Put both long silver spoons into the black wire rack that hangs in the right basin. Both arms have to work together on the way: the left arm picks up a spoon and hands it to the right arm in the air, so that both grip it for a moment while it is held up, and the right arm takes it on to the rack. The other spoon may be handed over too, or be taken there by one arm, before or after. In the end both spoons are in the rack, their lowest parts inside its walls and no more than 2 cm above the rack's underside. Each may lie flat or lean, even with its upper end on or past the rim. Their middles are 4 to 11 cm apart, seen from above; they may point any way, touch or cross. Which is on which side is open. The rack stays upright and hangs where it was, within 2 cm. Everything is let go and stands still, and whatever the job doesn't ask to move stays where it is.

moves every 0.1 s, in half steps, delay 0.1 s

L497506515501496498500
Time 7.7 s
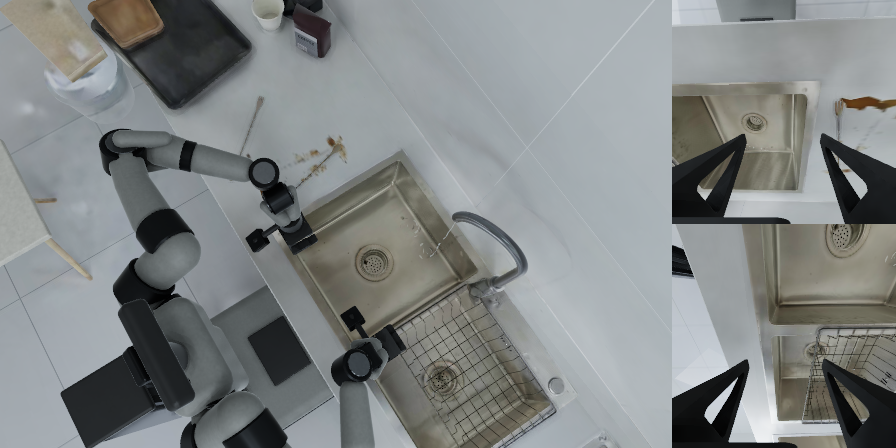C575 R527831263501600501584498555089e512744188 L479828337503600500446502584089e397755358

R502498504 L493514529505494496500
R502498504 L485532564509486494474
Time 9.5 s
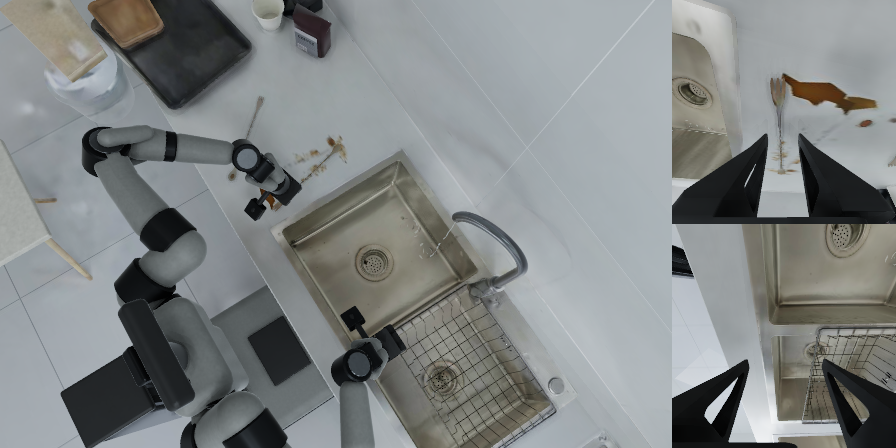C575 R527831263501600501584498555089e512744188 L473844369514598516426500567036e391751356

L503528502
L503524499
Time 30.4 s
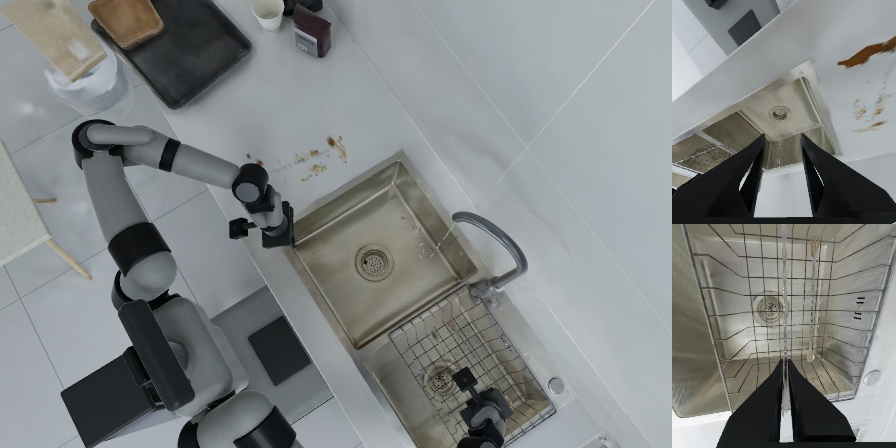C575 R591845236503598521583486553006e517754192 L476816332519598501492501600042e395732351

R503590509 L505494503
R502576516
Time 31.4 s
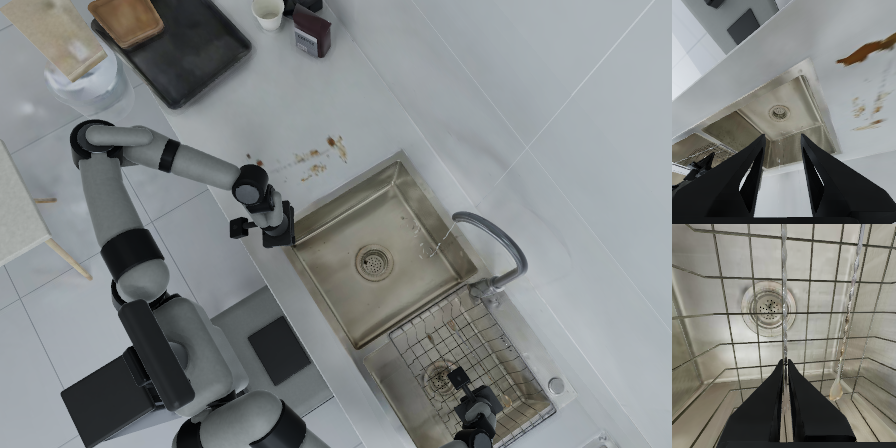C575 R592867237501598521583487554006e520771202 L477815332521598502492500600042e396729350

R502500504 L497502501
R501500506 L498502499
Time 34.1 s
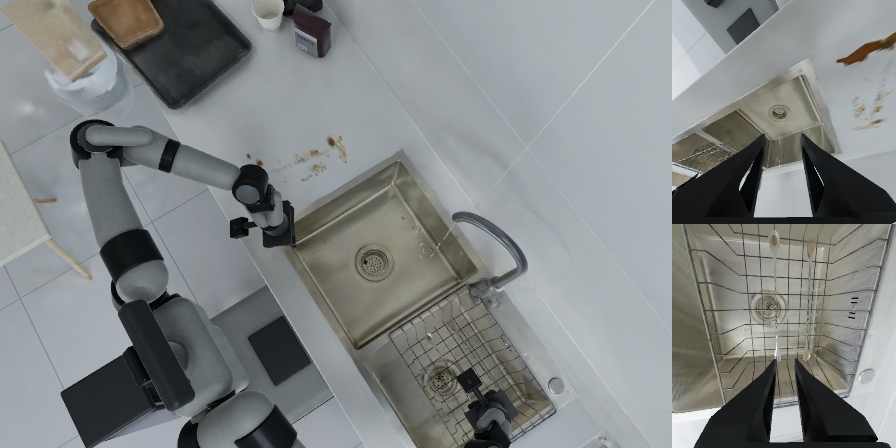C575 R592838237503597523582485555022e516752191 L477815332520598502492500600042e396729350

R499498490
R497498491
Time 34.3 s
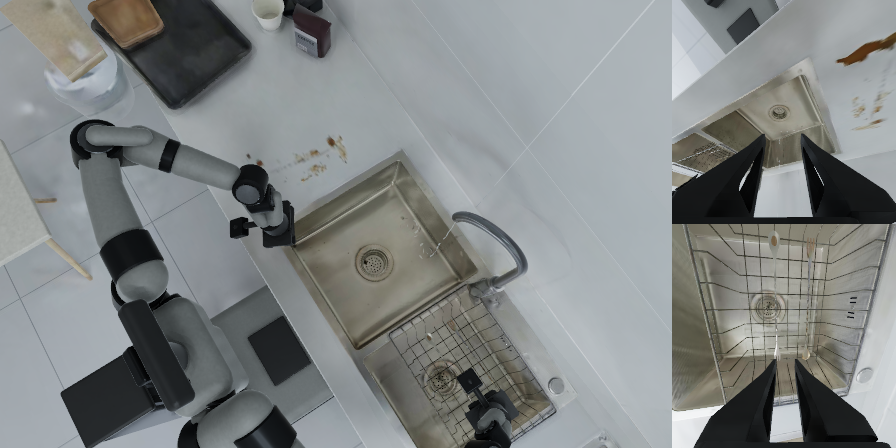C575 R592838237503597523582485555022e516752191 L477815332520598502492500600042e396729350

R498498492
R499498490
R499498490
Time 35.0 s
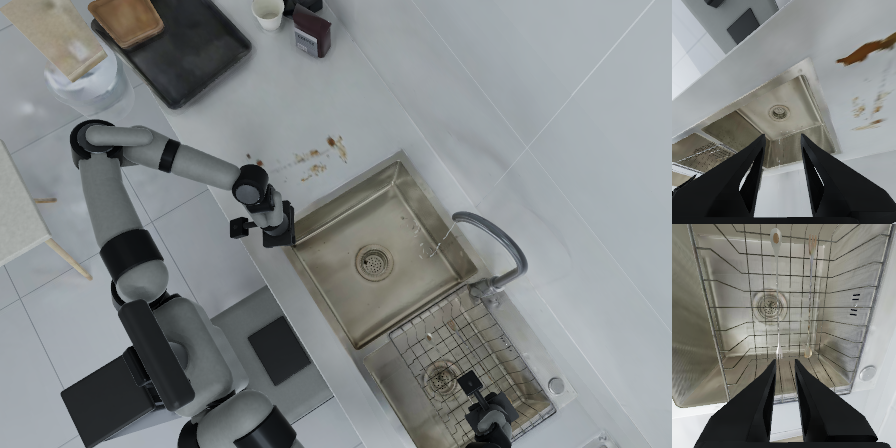C575 R592838235502597523583486554022e516751191 L477815332520598502492500600042e396729350

hold
hold
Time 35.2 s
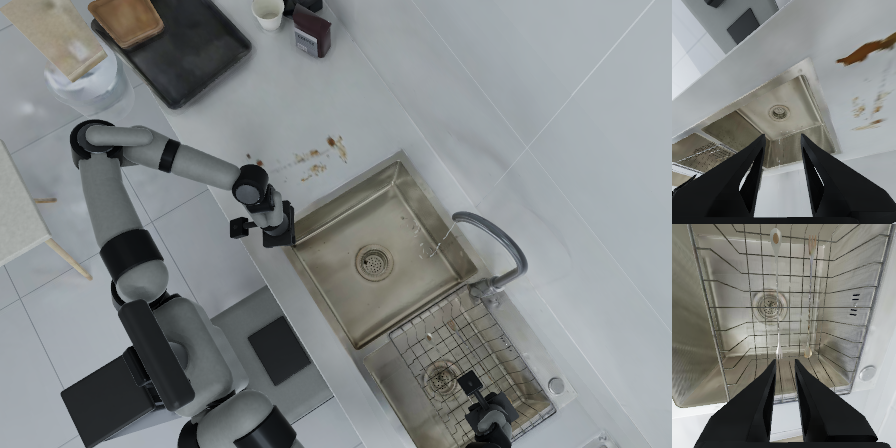C575 R592838235502597523583485554022e516751191 L477815332520598502492500600042e396729350

hold
hold
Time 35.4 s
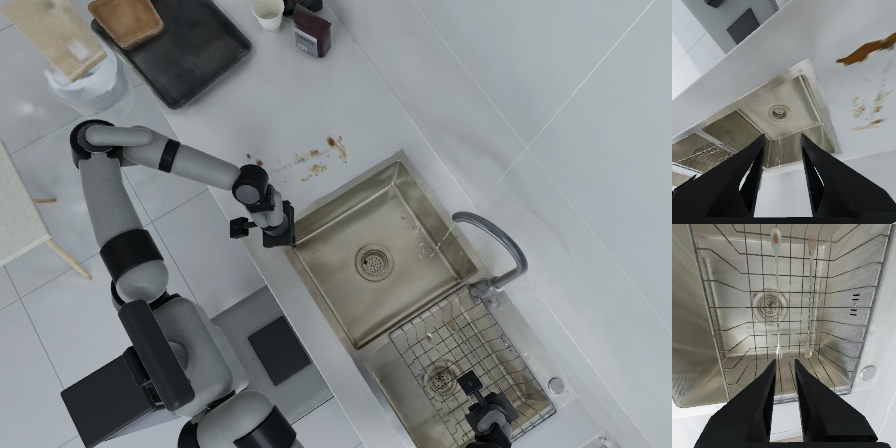C575 R592838235502597523583486554022e516751191 L477815332520598502492500600042e396729350

hold
hold
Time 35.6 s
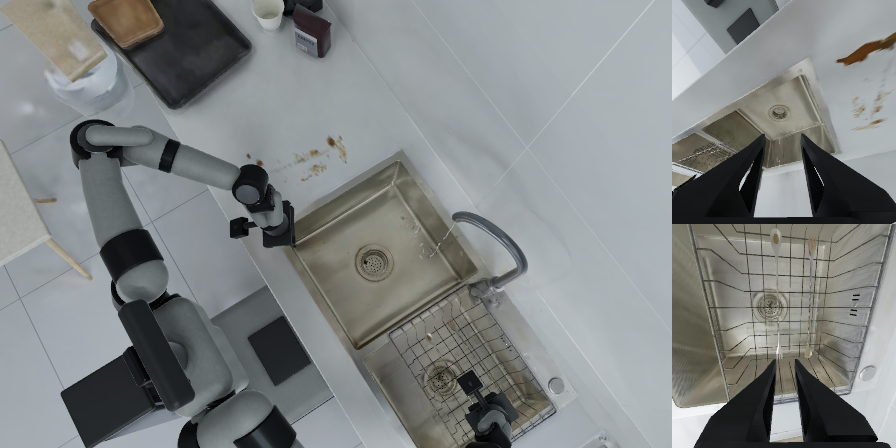C575 R592838235502597523583486554022e516751191 L477815332520598502492500600042e396729350

hold
hold
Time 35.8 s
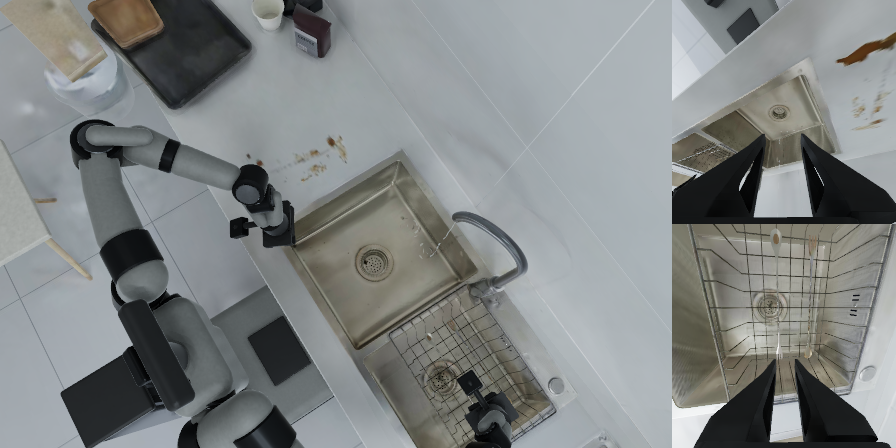C575 R592838235502597523583486554022e516751191 L477815332520598502492500600042e396729350

hold
hold
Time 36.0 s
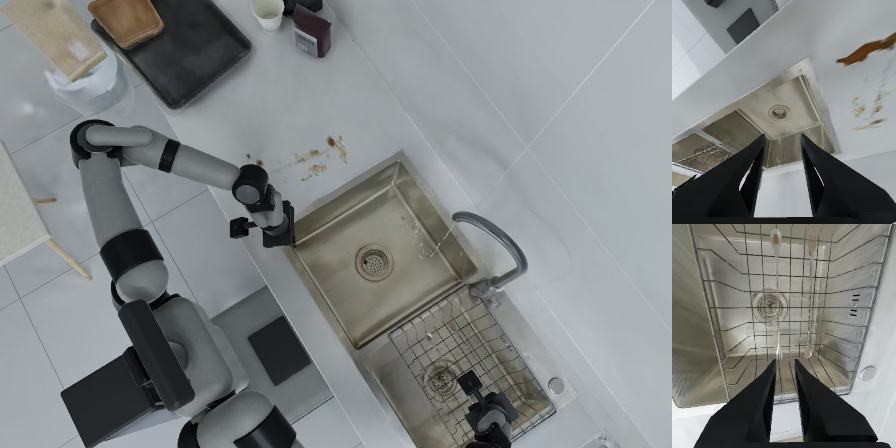C575 R592838235502597523583486554022e516751191 L477815332520598502492500600042e396729350

done
